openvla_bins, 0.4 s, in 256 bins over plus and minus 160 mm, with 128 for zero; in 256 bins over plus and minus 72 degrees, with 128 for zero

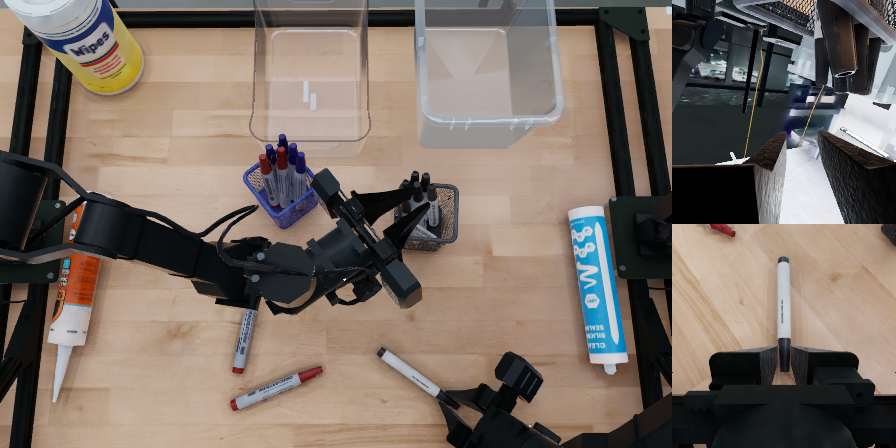R 152 239 710, -45 -14 88, 59 -79 17, 12. L 93 -27 624, 82 -57 10, -55 -72 42, 22. Camera 773, 0 -22 -98

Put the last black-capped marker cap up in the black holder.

135 83 64 105 124 163 0 138 125 76 117 117 144 72
